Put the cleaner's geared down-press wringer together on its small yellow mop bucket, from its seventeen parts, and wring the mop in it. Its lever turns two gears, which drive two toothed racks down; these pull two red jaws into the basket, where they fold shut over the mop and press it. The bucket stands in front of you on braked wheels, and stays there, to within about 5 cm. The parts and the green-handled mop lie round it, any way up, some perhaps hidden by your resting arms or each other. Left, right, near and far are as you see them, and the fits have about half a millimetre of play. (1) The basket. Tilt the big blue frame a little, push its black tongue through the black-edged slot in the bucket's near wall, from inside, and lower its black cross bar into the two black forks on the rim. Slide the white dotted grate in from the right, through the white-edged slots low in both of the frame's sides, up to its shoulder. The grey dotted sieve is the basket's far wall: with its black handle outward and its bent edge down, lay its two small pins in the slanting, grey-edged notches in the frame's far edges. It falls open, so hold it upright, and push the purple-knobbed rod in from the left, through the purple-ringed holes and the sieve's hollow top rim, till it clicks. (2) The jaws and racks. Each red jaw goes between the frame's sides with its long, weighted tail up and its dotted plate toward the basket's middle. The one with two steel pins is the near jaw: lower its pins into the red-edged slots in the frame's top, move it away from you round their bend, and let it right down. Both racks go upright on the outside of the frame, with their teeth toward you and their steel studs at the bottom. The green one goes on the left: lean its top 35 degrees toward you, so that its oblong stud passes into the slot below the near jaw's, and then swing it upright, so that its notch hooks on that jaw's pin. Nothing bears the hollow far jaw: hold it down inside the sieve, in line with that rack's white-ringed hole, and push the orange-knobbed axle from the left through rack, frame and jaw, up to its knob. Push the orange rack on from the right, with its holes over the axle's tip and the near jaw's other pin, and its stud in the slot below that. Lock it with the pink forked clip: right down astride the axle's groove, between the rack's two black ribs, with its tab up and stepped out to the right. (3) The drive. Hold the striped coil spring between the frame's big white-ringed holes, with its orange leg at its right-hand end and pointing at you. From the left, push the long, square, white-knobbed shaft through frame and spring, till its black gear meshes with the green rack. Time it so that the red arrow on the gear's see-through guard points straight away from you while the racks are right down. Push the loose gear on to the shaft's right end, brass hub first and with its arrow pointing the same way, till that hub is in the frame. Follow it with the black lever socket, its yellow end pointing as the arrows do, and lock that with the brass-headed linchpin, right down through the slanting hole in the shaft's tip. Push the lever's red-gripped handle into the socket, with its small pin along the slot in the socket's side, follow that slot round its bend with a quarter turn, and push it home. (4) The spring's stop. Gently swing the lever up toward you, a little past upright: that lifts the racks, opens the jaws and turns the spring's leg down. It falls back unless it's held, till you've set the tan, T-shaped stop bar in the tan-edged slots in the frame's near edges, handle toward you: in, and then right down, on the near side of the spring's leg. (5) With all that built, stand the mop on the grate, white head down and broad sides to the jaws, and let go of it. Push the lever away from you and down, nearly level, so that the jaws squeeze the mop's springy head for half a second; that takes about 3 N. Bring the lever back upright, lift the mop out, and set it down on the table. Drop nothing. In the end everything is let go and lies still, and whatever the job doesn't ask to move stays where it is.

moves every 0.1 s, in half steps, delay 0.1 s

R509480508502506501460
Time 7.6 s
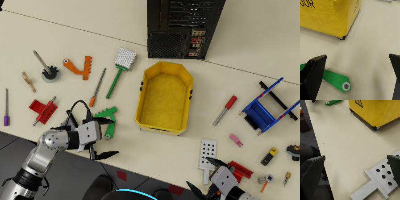C570 R531721279432544558566504575082e552692207 L476718301586548518519502402082e417696251

R519460515502512501460
R538456531508526506460
R553464541510536507480
R562474549513542509492
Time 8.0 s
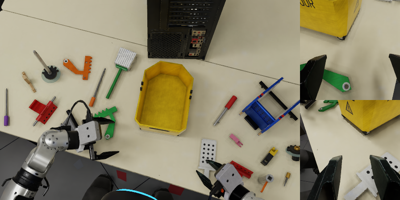C570 R535716282437542566573503568033e552692207 L476718301586548518519502402082e417696251

R568478549511544509500
R566480548512546507500
R564482544512546507500
R561482539511544503500
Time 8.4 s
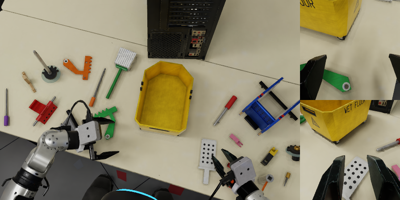C570 R546713290455534583589503546028e551695209 L476718301586548518519502402082e417696251

R560482537511544503500
R557484532509546502500
R552482531510546499500
R549482526509544495500
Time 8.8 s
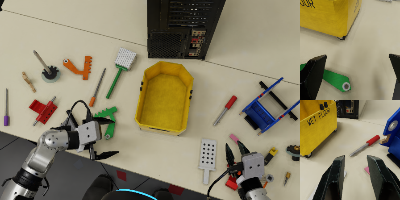C570 R556712296480529594598502520028e548698211 L476718301586548518519502402082e417696251

R546482524509544493500
R547484520508544491500
R545484518508544491500
R540486518508544491500
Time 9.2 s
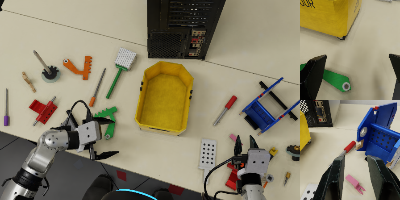C570 R565710300507524597600500492028e545702214 L476718301586548518519502402082e417696251

R536488517506542492500
R533488514506542492500
R530486512508542491500
R526486511508542491500
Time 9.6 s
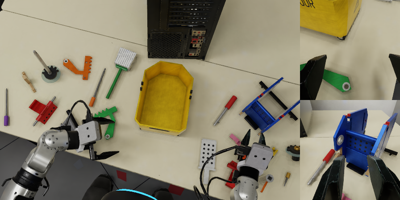C570 R572708303534519592594498465028e541706219 L476718301586548518519502402082e417696251

R524484510508542491500
R521486509509542493500
R519486507510542493500
R518484505512542492500
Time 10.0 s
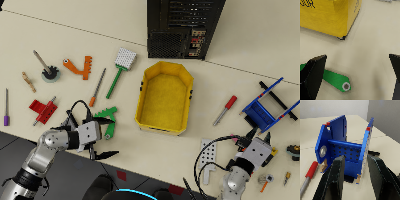C570 R577707304558514580581498441028e535709226 L476718301586548518519502402082e417696251

R516482506512542490500
R513490509508528491500
R508498512504514493500
R506502513503506495500
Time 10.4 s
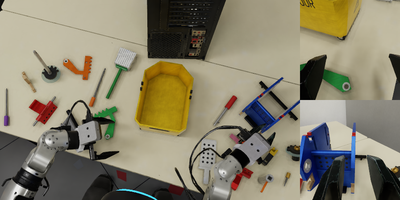C570 R581707304575509565565500424028e531710233 L476718301586548518519502402082e417696251

R502500514503504497500
R502498514503504497500
R502498514505506496500
R499494513505502495500
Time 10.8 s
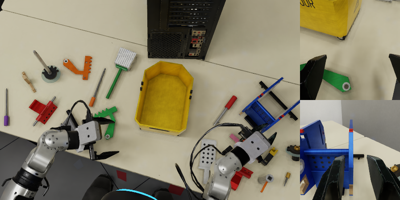C570 R583709305578508562562500421028e531710234 L476718301586548518519502402082e417696251

R497490511
R494486510
R492484509
R493482510
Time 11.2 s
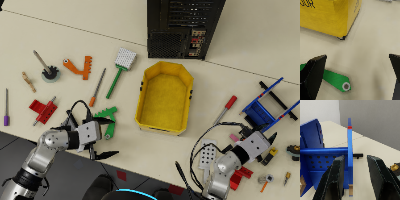C570 R583710305579508560560500420028e530709235 L476718301586548518519502402082e417696251

R493484510
R492486509
R493492506
R497494503
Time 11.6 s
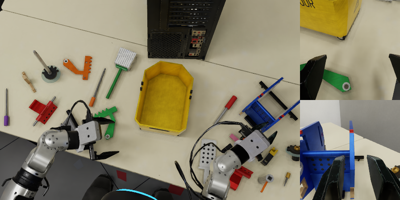C570 R583709306579506561561500421028e530709236 L476718301586548518519502402082e417696251

R499496502
hold
hold
hold
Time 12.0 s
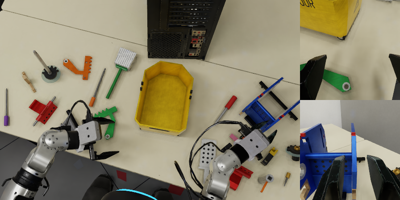C570 R583708306579505561561500421028e531709236 L476718301586548518519502402082e417696251

hold
R512500511
R518500520
R520506519
R522510510
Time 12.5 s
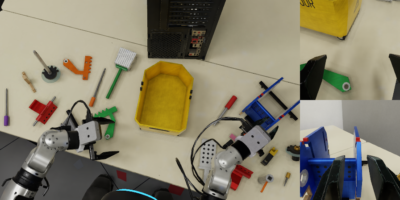C570 R584707309578504562562499422028e532708238 L476718301586548518519502402082e417696251

R521508509
R519506509
R517508508
R512508507
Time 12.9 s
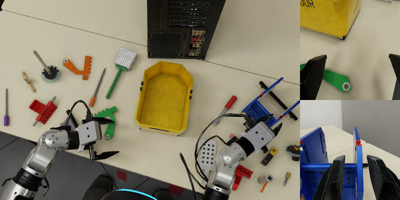C570 R587707311579505562562498421028e533707241 L476718301586548518519502402082e417696251

R514506506
R514504506
R511504503
R506506500
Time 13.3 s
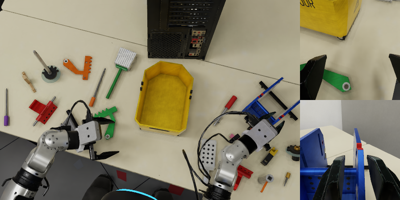C570 R588707313579504562562498421028e534706242 L476718301586548518519502402082e417696251

R504508499
R504508499499500504472
R504508499499500504472
R503508497499502504486
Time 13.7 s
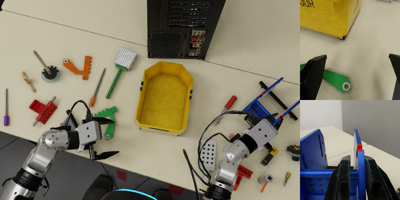C570 R589707313579504562562499421010e534706243 L476718301586548518519502402082e417696251

R502508499499500504495
R502508499499500502495
R500506500499500502495
R499506498
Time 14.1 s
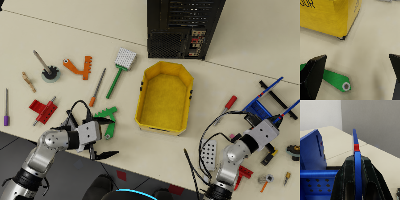C570 R589707313579505562562500421006e535706243 L476718301586548518519502402082e417696251

R499506498
R499506498
R499506498
R499506498
R500504500
R499504498
R499504498
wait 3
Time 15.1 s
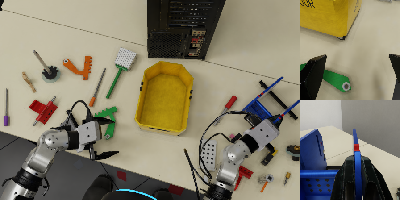C570 R589707313579505562562500421006e535706243 L476718301586548518519502402082e417695251

hold
R500474500 L502480501496498495500
R500446500 L503460503495496491500
R482426495504494499495 L508456506490492478500
R466408491510488493495 L511466509485488471500
R470412496516490491495 L509480510487490477500
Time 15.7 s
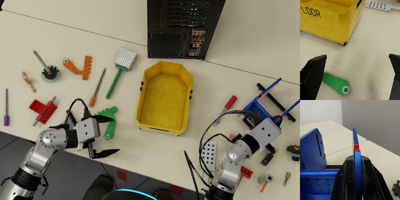C570 R587706311577513562563498422006e535706242 L476714302589542519522497403082e418696251

R460402499524486489495 L505486511488490479500
R449390496530482487495 L507486510487490475500
R448392494530482487495 L507486510487490477500
R444392493530480487495 L507486510487490477500
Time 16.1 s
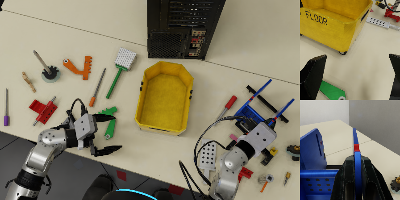C570 R580700308572514568569499428006e534708238 L478711304593531522527485405082e420699250

R439394490530478489495 L507486509487490477500
R434394488530478489495 L507486509487490475500
R428396489530476489495 L507486509487490475500
R424400490528476490495 L507486509485490475500
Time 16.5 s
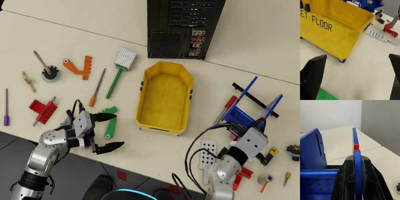C570 R570691306563509578578502437006e533709235 L479710305594520526530474408082e422701250

R424404488526476490495 L507486510485490475500
R448422492525484493495 L504490507491494482500
R445424495523484493495 L504488507490494480500
R436424495521482494495 L507486509487492475500
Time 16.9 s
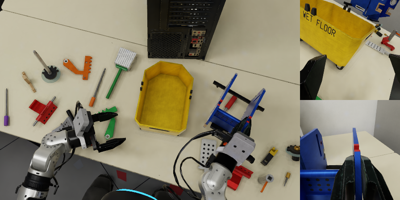C570 R559684305553505585585503447006e532709236 L480709307595511530532464412082e425703249

R438426495521482494495 L507484509489492474500
R445434497519484495495 L507486509486492473500
R456444498517488495495e535484515 L507484510482490468500
R435438500519482495495 L509482510479490464500
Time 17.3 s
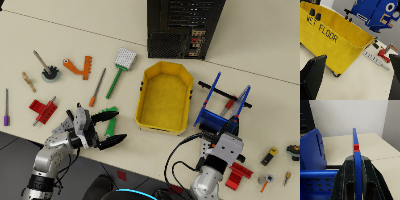C570 R550680305545505589589500455006e532708239 L481707308594499535530453417082e428706248

R414434504522476498495 L507482510480490466500
R426438502523478500495 L506486507487494475500
R428448504523480502495 L505486505489494476500
R429454508523484502495 L508486506489494474500
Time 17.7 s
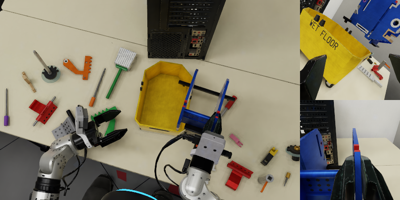C570 R538676306534502594594497466006e537705242 L481705310590487542526440425082e432708247

R420452512526482503495 L508486506486494473500
R427456514528484503495 L505490503491498482500
R446468515524490504495 L504492499495500491500
R456472514524494504495 L506494498
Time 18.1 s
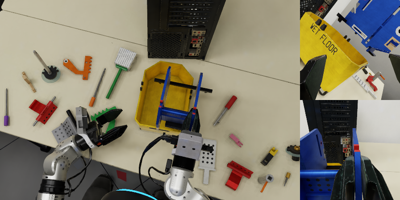C570 R524675309522497598597496478006e535705245 L482704312586480546522432430082e435710246

R466468512524496506495e510490512 L505494496
R481464507523498506495e512488513 L507494496
R495470504519500509495 L507492496
R502476499519502509495 L505494496
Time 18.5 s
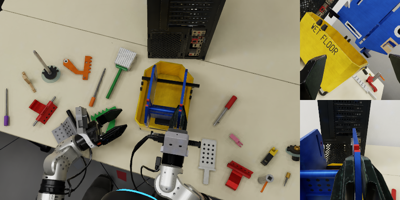C570 R518677311517494598598495483006e536704245 L482703312586479547522432430082e435710246

R506478498519502507495 L505496496
R506476500519504507495
R506474500521504509495
R506474500521504507495
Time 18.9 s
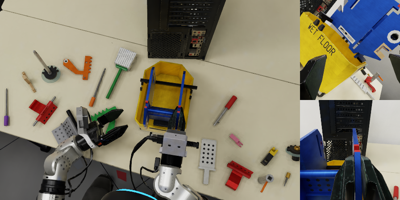C570 R517680311517495598598496483006e537705243 L482703311586479546521432430082e435710246

R506472498521502507495
R506464498521502507495
R508460498519504507495
R508458500519504507495
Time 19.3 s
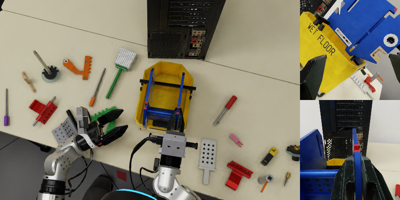C570 R517682311517494598598497483006e538705241 L483703311586479546520432430082e435710246

R508458500518504505495e510492512
R508458500518502505495e510492512
R506460498519502507495
R504468499515502508495
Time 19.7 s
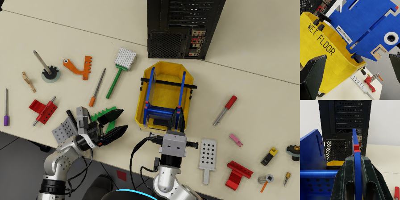C570 R517681311517492598598497482006e538705242 L483703311586478546520432430082e435710246

R506474498511502503495
R504484499507502502495
R504492499
R502496499
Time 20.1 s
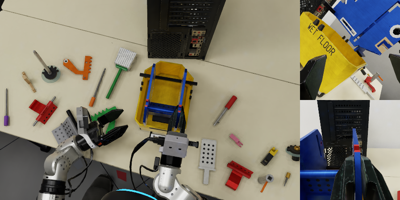C570 R518678311518488598598500482006e538705242 L483703311586478546520432430082e435710246

hold
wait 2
R499476502
R497454505498500501495
R497474503
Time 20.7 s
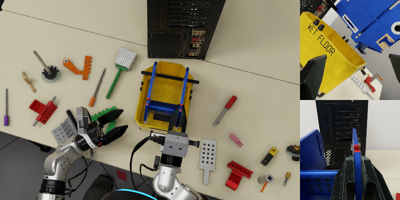C570 R518674311520486597598501480006e538704244 L483703311586478546520432430082e435710246

R498510501494498500495
R498532501491500496495
R496528501
R496524501
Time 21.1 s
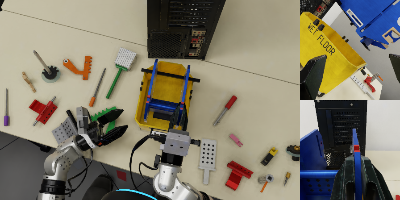C570 R518673311520487597598502480006e537704246 L483703311586478546520432430082e435710246

R496526501
R496522501
R496514501e511496495
R496510501e512496499
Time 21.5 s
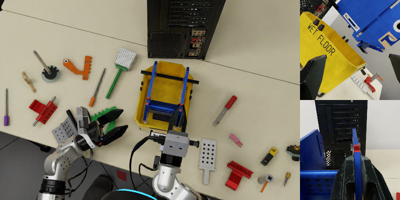C570 R518675311520487597598501480006e537704244 L483703311586478546520432430082e435710246

R497510503
R492512502496496501495
R494510502
R496508501
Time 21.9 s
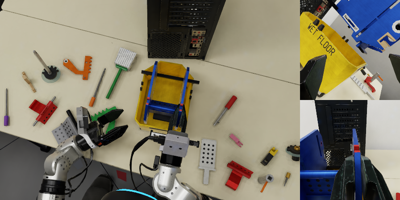C570 R518676311520487597598501480006e539704244 L483703311586478546520432430082e435710246

R498506501
R500504500
hold
hold
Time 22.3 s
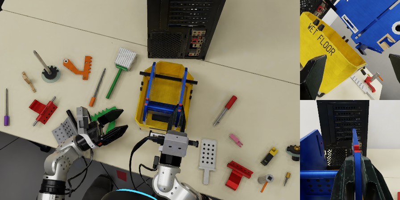C570 R518676311519488597598501481006e539704244 L483703311586478546520432430082e435710246

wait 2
R500508500
R500516500
R500520500
R501516498
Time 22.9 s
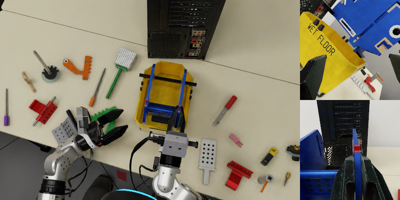C570 R517679311518489598598501482006e539704242 L483703311586478546520432430082e435710246

R501514498
R499516498
R499516498
R499514498
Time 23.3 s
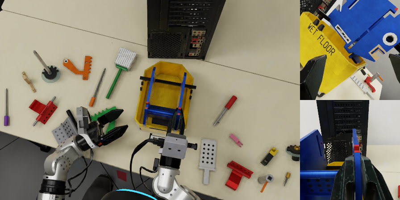C570 R518683311519489598598501481006e540705240 L483703311586478546520432430082e435710246

R501508498
hold
hold
hold
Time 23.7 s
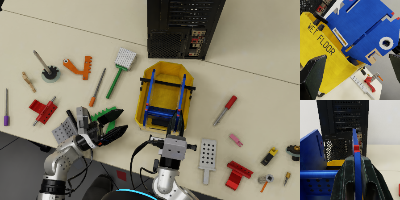C570 R518685311519489598598501481006e540705238 L483703311586478546520432430082e435710246

hold
R501496496
R500498492
R499498488
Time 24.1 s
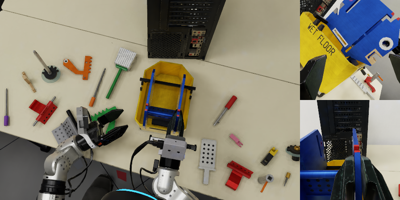C570 R517685310518488598598501482006e540705238 L483703311586478546520432430082e435710246

R498498486
R498498484
R499500488
R498500492
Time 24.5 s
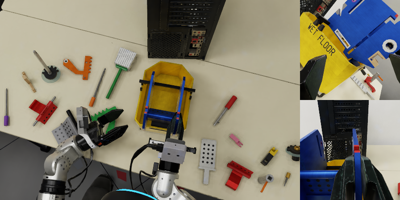C570 R517685308519488597598501481006e540705237 L483703311586478546520432430082e435710246

R498500494
hold
hold
hold
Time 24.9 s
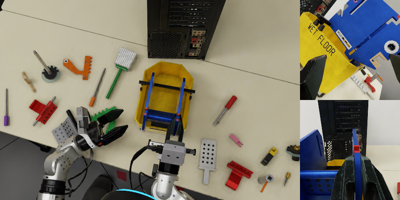C570 R517684308519487597598501481006e540706236 L483703311586478546520432430082e435710246

hold
hold
R499502498
hold
hold
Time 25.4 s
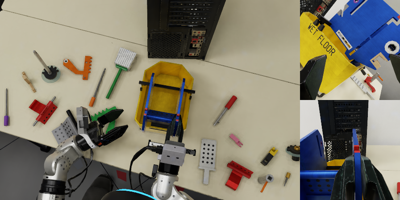C570 R517684307519487597598501481006e540706236 L483703311586478546520432430082e435710246

R501504504494500502495
R502506508490500503495
R503508512487500504495
R504510513484500502495
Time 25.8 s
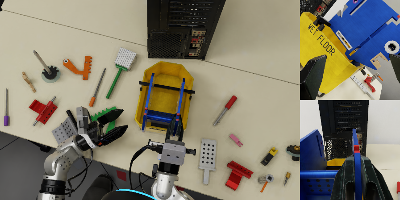C570 R517684308519489598598501481006e540706237 L483703311586478546520432430082e435710246

R504512513482500503495
R504516513482500503495
R505516509487500504495
R504516505490500501495
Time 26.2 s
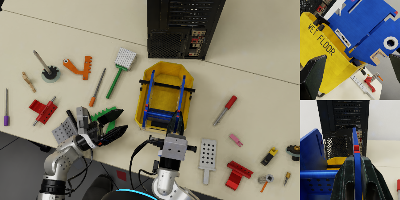C570 R517684310519495598598502481006e539705240 L483703311586478546520432430082e435710246

R501518504492500500495
R501518502491500498495
R501518502491500498495
R501518502491500498495
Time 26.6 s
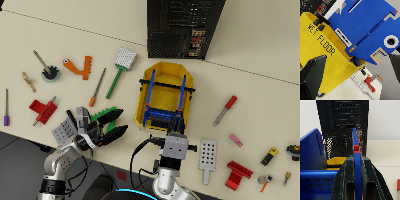C570 R518683310519496598598502482006e539705240 L483703311586478546520432430082e435710246

R499518502492500500495
R499516502494500500495
R499516502493500498495
R500512500
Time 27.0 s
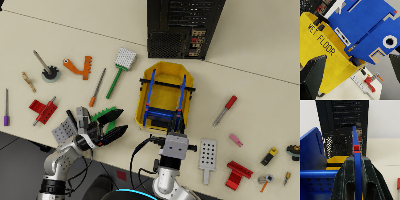C570 R518684310519497598598503481006e538705240 L483703311586478546520432430082e435710246

R500506500
hold
R499486498505500503495
R499486498507500502495
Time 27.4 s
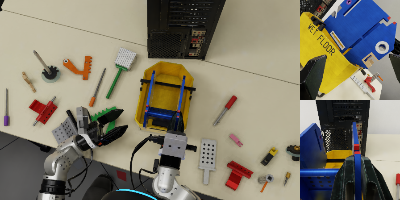C570 R518688310519502598598500481006e538705240 L483703311586478546520432430082e435710246

R499486498507500502495
R499486498505500503495
R499488498
R499488498
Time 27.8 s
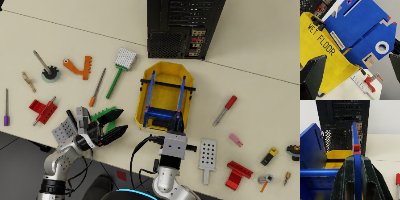C570 R518688310519502598598500481006e538705240 L483703311586478546520432430082e435710246

R500488500
R500482500
R500478500
R499472498
R499470498507500502495
R498470501507500502495
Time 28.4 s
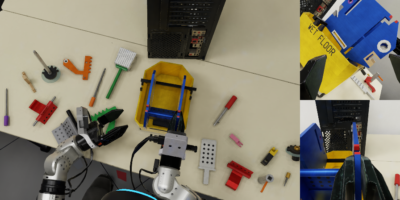C570 R518686310519502598598500481006e538705241 L483703311586478546520432430082e435710246

R499470502
R499474502
R501478502505500503495
R501484502
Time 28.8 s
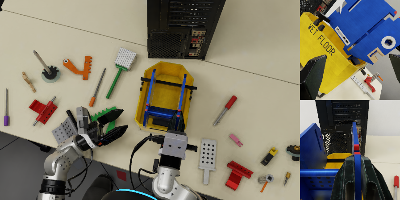C570 R518684310519502598598500481006e537705243 L483703311586478546520432430082e435710246

R499484502507498502495
R499484502507498502495
R499482502507498502495
R501486502
